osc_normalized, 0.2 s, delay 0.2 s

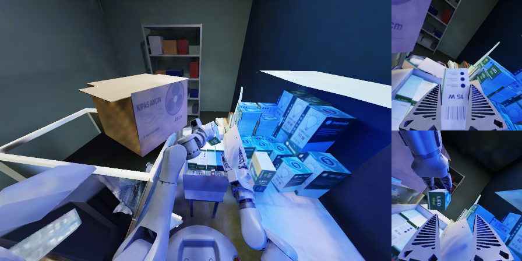R 485 -169 259, 99 1 10, -5 -82 57, 90. L 652 -68 286, 85 -36 -39, -10 -83 55, 70. Base. Camera 51 25 716, 81 0 -58, 0 -100 0

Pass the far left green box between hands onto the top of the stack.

[0.037, 0.045, 0.019, -0.041, -0.045, 0.008, -0.53, -0.053, -0.007, 0.001, -0.031, -0.019, 0.019, -0.10, 0.000, 0.000, 0.000]
